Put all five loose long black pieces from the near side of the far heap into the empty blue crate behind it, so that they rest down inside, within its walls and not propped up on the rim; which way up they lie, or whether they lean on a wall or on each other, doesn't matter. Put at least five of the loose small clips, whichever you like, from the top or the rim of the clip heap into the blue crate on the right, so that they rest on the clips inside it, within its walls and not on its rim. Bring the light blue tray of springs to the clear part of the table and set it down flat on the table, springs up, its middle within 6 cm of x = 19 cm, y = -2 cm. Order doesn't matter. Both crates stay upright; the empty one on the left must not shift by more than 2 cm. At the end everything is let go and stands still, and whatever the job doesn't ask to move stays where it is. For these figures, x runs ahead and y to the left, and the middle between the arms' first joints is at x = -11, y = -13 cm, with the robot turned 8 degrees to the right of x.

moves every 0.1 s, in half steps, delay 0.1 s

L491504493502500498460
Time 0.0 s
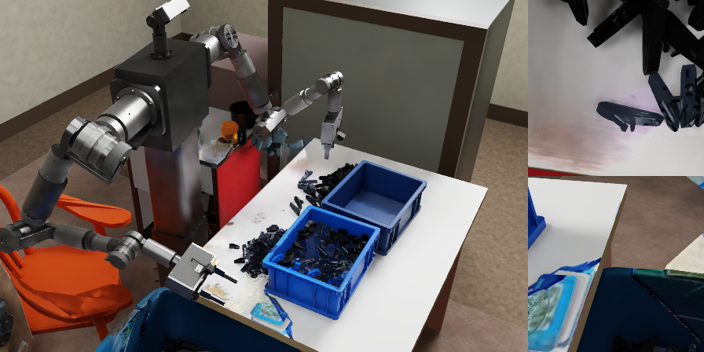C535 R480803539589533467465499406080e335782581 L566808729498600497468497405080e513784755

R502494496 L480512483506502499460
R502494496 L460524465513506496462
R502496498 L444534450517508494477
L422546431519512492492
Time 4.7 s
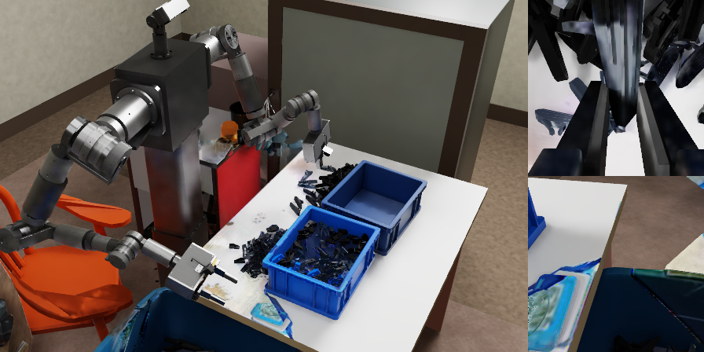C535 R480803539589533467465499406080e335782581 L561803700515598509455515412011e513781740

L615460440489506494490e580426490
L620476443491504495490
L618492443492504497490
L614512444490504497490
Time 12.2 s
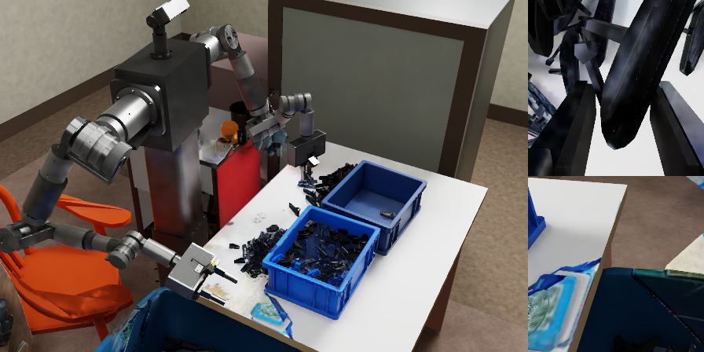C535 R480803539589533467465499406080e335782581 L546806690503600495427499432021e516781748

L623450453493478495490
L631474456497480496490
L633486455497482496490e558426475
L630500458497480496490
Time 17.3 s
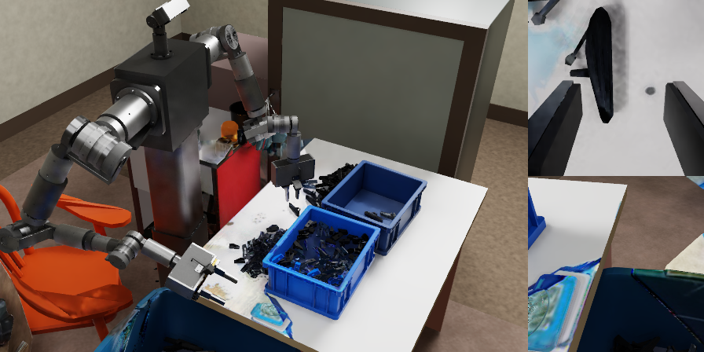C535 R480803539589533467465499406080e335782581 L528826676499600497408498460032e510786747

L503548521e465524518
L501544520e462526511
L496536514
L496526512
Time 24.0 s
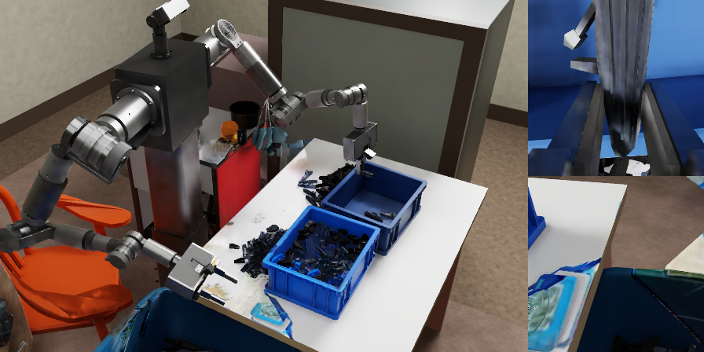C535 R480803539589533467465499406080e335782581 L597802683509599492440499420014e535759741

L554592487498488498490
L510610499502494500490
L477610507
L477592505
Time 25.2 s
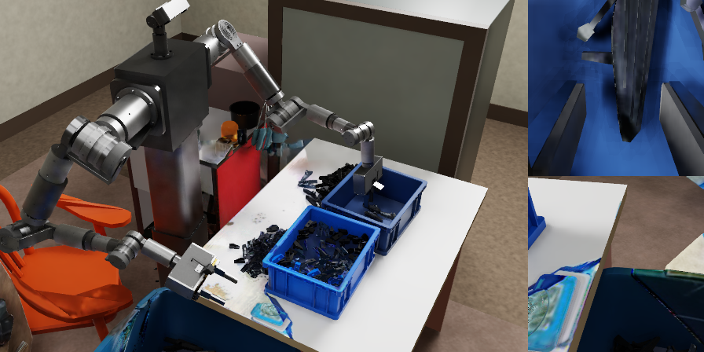C535 R480803539589533467465499406080e335782581 L601834682511599492444500417029e531763739

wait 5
L500484500
L500470500
L502438498498488498500
L502410498497478496500
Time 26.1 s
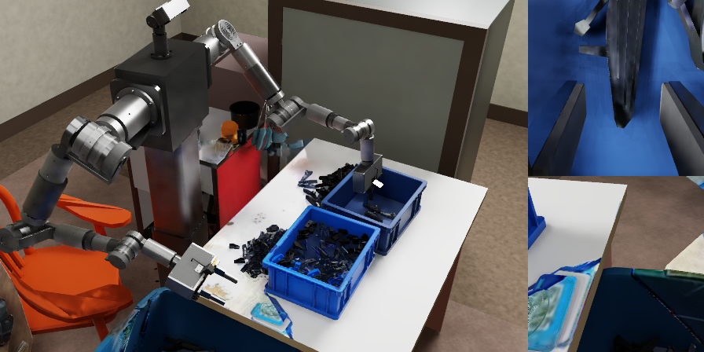C535 R480803539589533467465499406080e335782581 L599828682510599493448499415029e531763738

L495386495495466491500
L484372496495452489500
L439400486493450489514
L395428472492452487514
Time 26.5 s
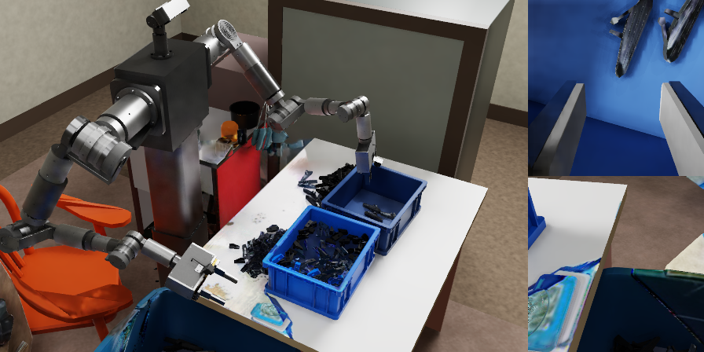C535 R480803539589533467465499406080e335782581 L595802682521598495480499402040e528765736

L367468469493460491500
L357494467495468495500e433556473
L357512469497468496500e430554481
L362520474497468494500
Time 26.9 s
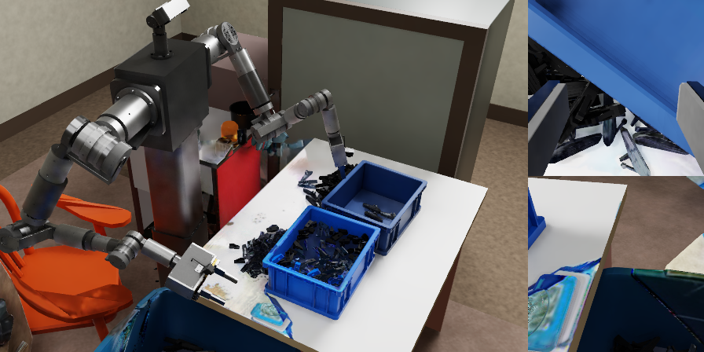C535 R480803539589533467465499406080e335782581 L567799678528596500511497401043e513777729

L372552475495460493500
L384582477495452493500
L421596484496466498500e437544520
L457598488498484500500e471530539
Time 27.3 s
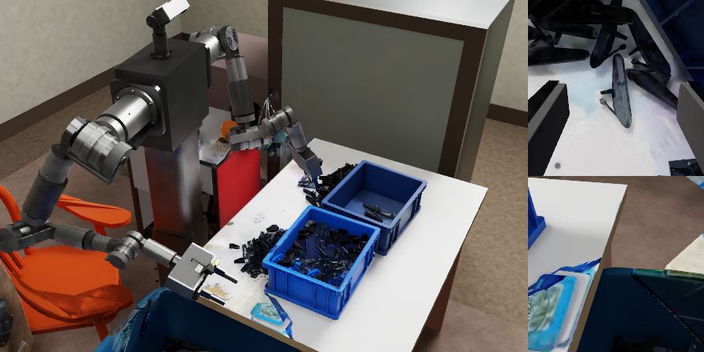C535 R480803539589533467465499406080e335782581 L544813672531595504541491409043e497787727

L489568505502494498500
L496544503
L502520502
L500506502e509498507
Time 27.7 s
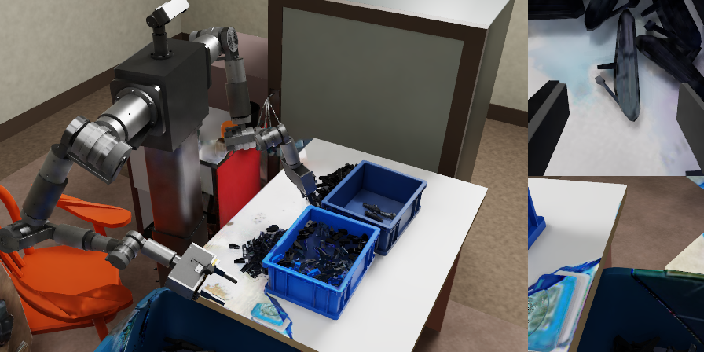C535 R480803539589533467465499406080e335782581 L544823673532595506544491410043e494790731

hold
hold
hold
hold
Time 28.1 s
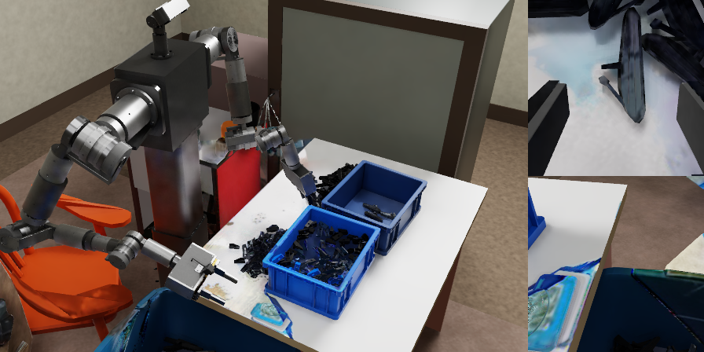C535 R480803539589533467465499406080e335782581 L543823673532595506544491411043e495791732

L502510500
L502520500
L504534501
L506546501
L504542502
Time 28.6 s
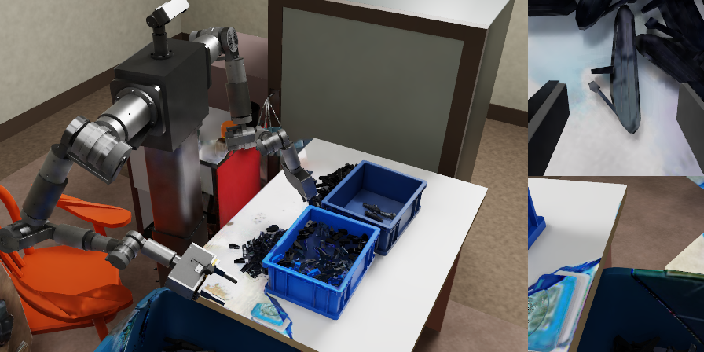C535 R480803539589533467465499406080e335782581 L545829672532594505543490410043e494791734

L501532504e508502515
L502524502e510500513
L506520503
L502514502
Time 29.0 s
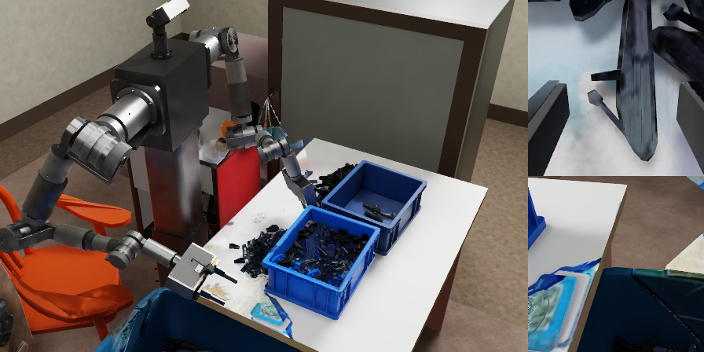C535 R480803539589533467465499406080e335782581 L545835672532595506544491411043e495792736

L500510502
L500506500500500500460
L500502500500500500460
L500500500500500500477
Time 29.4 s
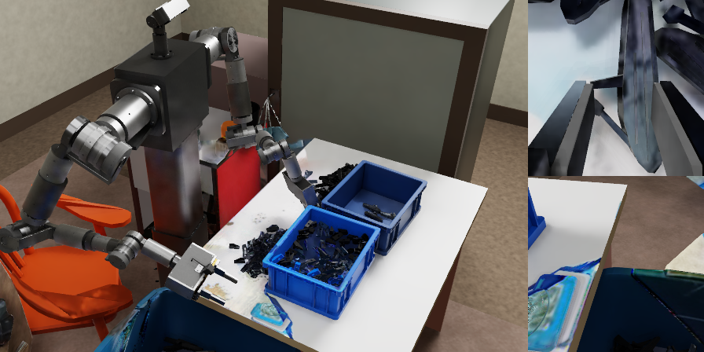C535 R480803539589533467465499406080e335782581 L546836672533594505544490411004e495792737

hold
hold
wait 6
L500502502502500500540
L500502502502500500540
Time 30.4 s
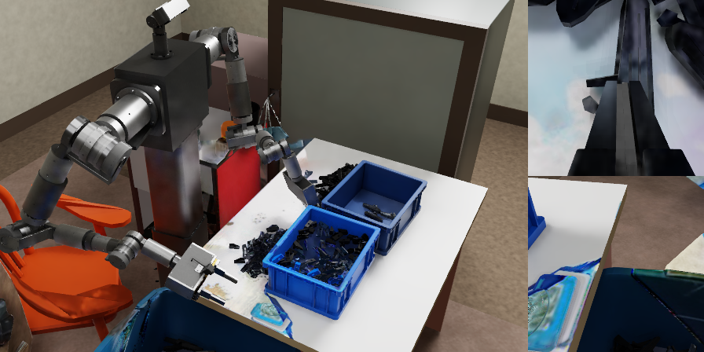C535 R480803539589533467465499406080e335782581 L546836672533594506544490411016e495792737

L498504502502500502527
L498504500500500502505
L500504498
L500504500
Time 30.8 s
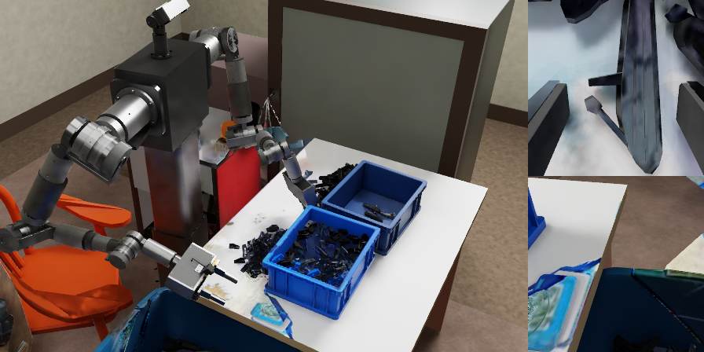C535 R480803539589533467465499406080e335782581 L546837672532595506544491411043e495792737

L500506502
L500506502
hold
L500504500
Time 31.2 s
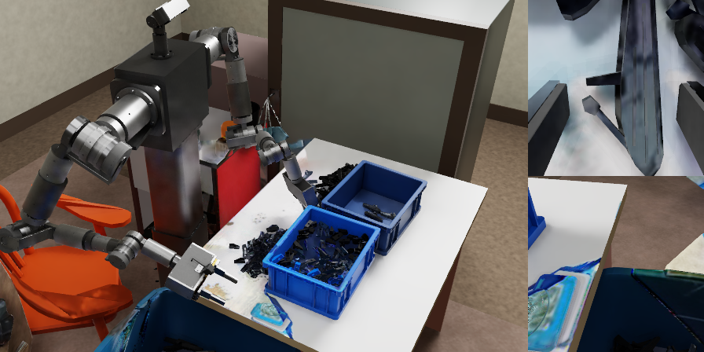C535 R480803539589533467465499406080e335782581 L545838672532595506544491411043e495792737

L500504500
L500504500
L500504500
L500502502500500500460
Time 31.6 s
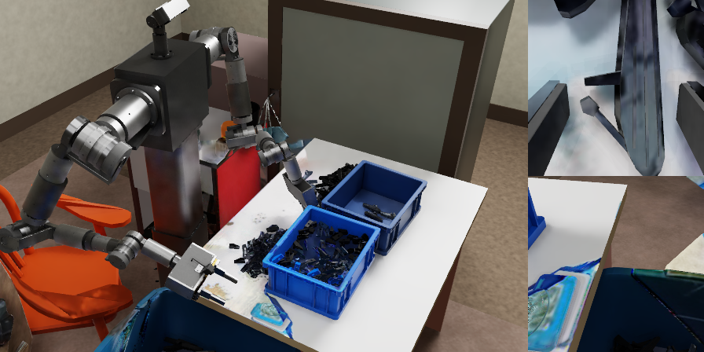C535 R480803539589533467465499406080e335782581 L545838672532595506544491411043e495792737

L500500502500500500460
L500502502502500500472
L500502500502500500472
L500500500500500500472
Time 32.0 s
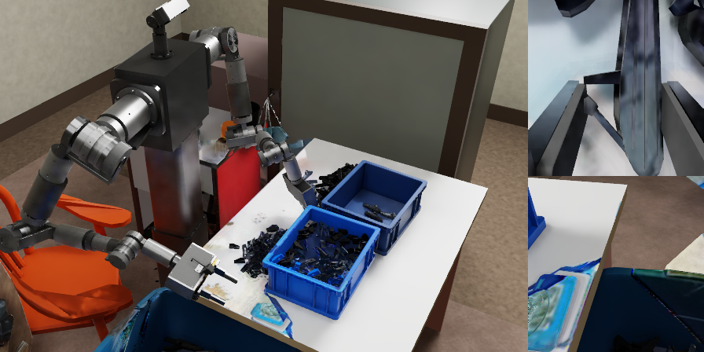C535 R480803539589533467465499406080e335782581 L545838672532595507544492410028e495792737

L500500500
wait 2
L494488499
L488474498
L484452496
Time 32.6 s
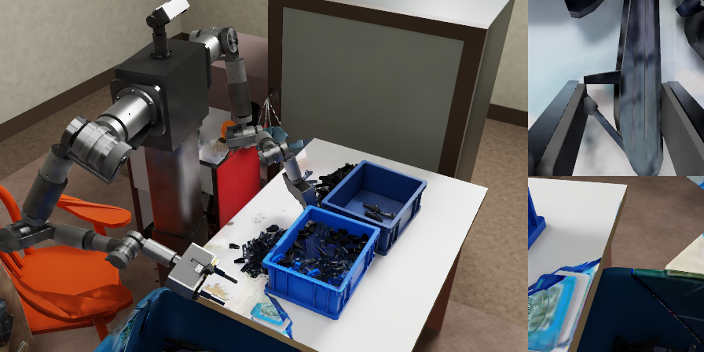C535 R480803539589533467465499406080e335782581 L544837673531595508544493411028e495792736

L481436493
L483406494
L484382496
L507372491498504500490
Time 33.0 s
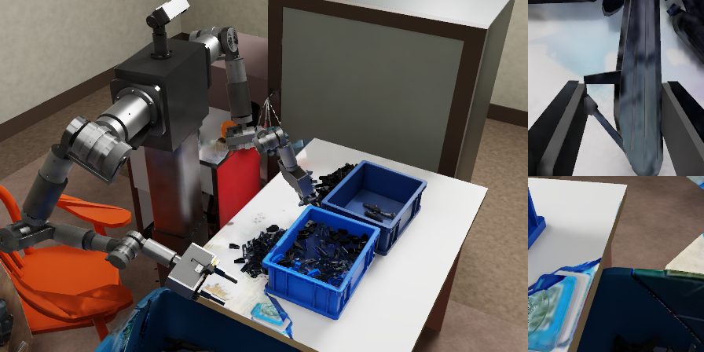C535 R480803539589533467465499406080e335782581 L540818674531595509545494411028e498788730

L528372485498508500490
L577404478498540502490
L616436473499572506490e630424539
L639464486503566504490e632418559
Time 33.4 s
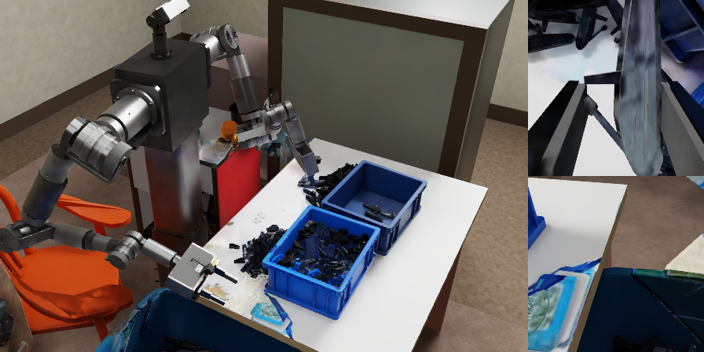C535 R480803539589533467465499406080e335782581 L552799668527596497513494401028e512777726

L651480489504558502490
L645500486503560504490
L643514486503564504490
L610554494503548504490
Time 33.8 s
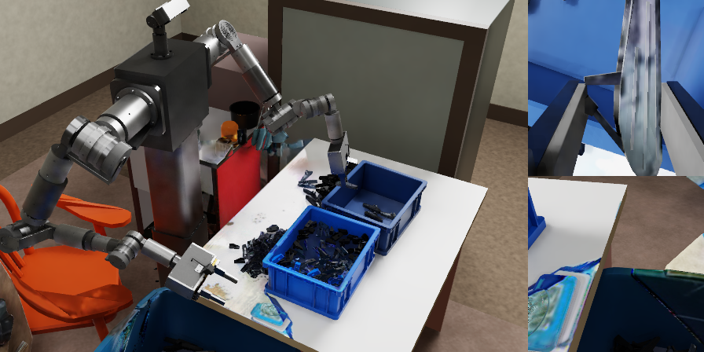C535 R480803539589533467465499406080e335782581 L581800662520597487462495408028e531763735

L577590498502532502490
L528614506504516502490
L493620509
L483602504
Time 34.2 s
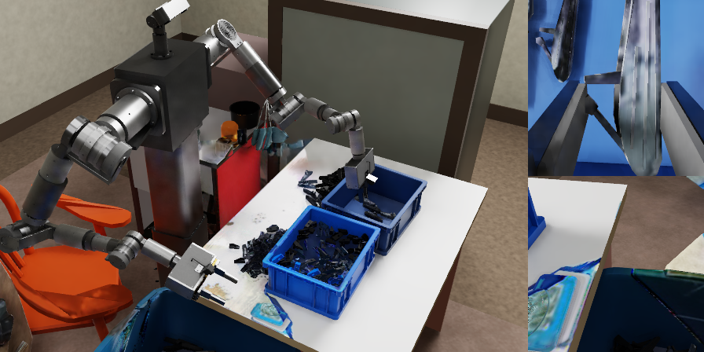C535 R480803539589533467465499406080e335782581 L591821662518597485450496414028e534760737

L485582506
L491558505
L496538501
L498518502500500500516
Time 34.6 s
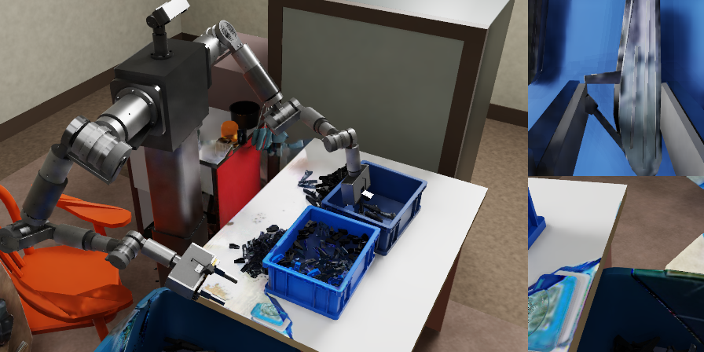C535 R480803539589533467465499406080e335782581 L589834663517597485450496413028e530765738

L498504500500500500516
L498500500500500500509
hold
hold
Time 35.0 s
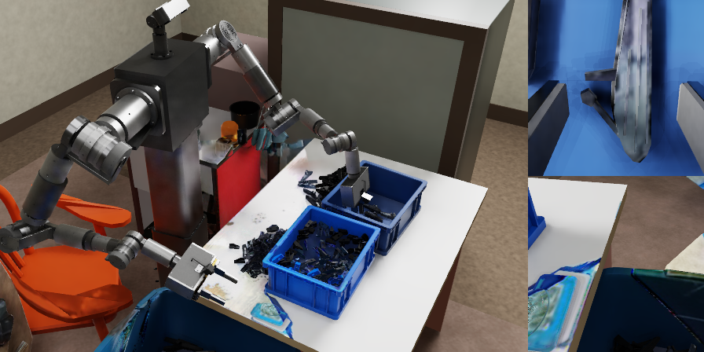C535 R480803539589533467465499406080e335782581 L589834663517598486450496413043e530765738

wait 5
L502488498
L502476498
L504448499
L506424499
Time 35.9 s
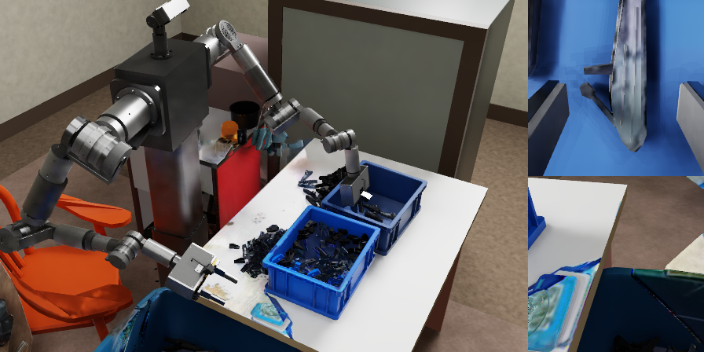C535 R480803539589533467465499406080e335782581 L588830663516598486449496414043e531763738

L512398498
L514380498
L482390498491520491488
L448406499486538484488
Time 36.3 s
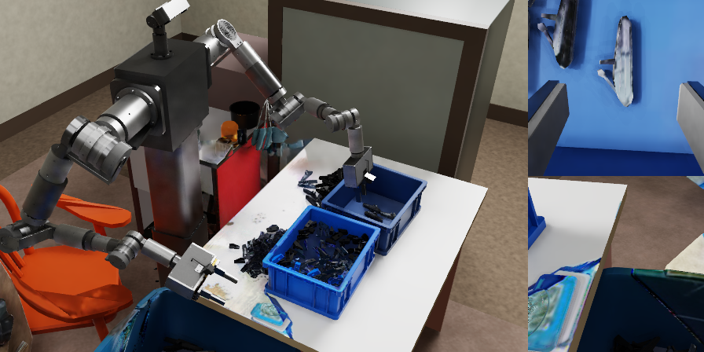C535 R480803539589533467465499406080e335782581 L588805661519597481444495417035e534760741

L410450509482552480500
L388476510479564475500
L373504516483560478500
L371514518484554480500e440570587
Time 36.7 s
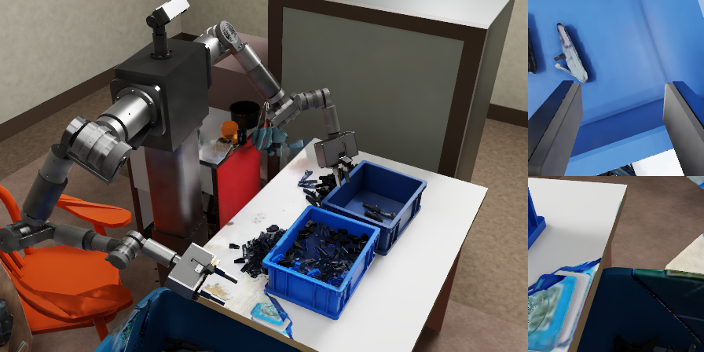C535 R480803539589533467465499406080e335782581 L566797662522589460414499449032e529770758

L391530514484556480500e436562591
L412542509482558480500
L458566513491530491500
L496588516
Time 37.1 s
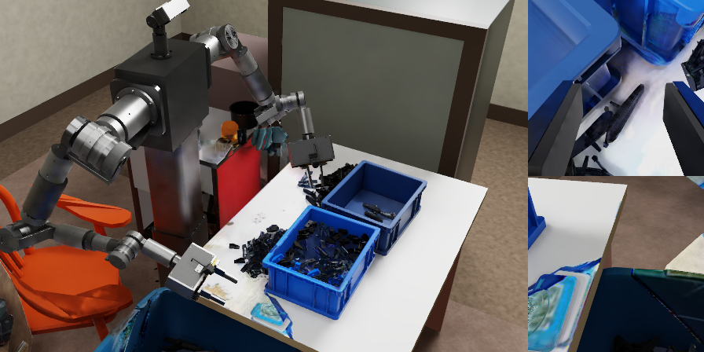C535 R480803539589533467465499406080e335782581 L548805664517580443402508483032e519780775

L507586511
L509582511e458528513
L507560511e465522506
L501538506
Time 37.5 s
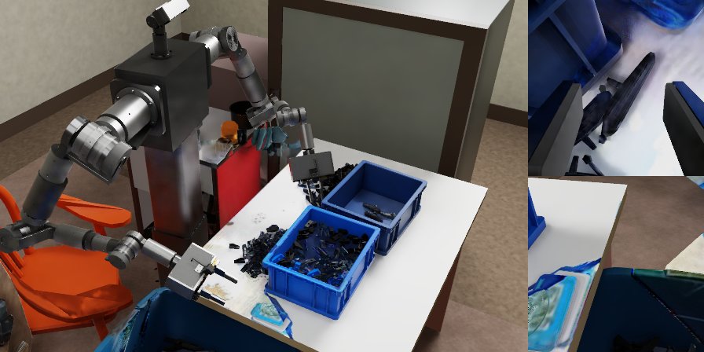C535 R480803539589533467465499406080e335782581 L550821666516581444402508483032e512784780

L499518504
L500506502
hold
hold
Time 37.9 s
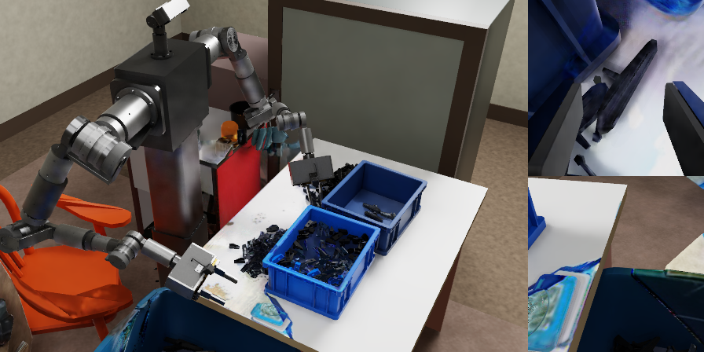C535 R480803539589533467465499406080e335782581 L550823666516581444402507483032e509786781

L502510502498502498500
L504522502495504495500
L504540502491506495500
L503554504489506494500
L503552508494502497500
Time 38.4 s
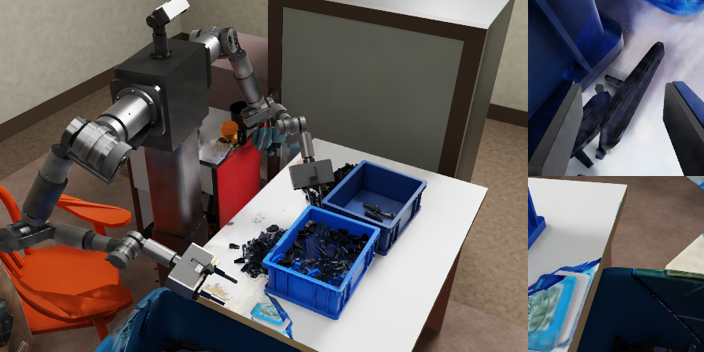C535 R480803539589533467465499406080e335782581 L551829665517575437402511486032e506787784

L501542508
L500528502
L500522502
L502516502
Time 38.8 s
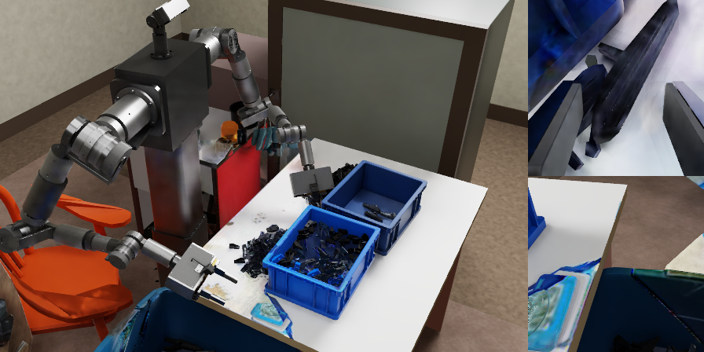C535 R480803539589533467465499406080e335782581 L552836666517575437402511486032e503788786

L500510500
L498512502500502500468
L500500500500500500500
L500500500500500500520
